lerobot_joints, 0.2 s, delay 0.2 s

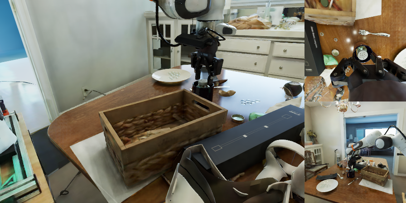R joints -16 46 -8 -73 7 118 -17, 691 -275 114, -2 1 -100, 15 99 1, 60. Camera 112 -704 388, 54 71 -45, 78 -62 -6
{"j1.pos": -16.3, "j2.pos": 45.6, "j3.pos": -8.1, "j4.pos": -72.9, "j5.pos": 7.4, "j6.pos": 118.1, "j7.pos": -17.2, "grip.pos": 71}

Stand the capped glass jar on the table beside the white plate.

{"j1.pos": -15.7, "j2.pos": 44.7, "j3.pos": -8.5, "j4.pos": -74.7, "j5.pos": 7.1, "j6.pos": 119.8, "j7.pos": -16.9, "grip.pos": 72}
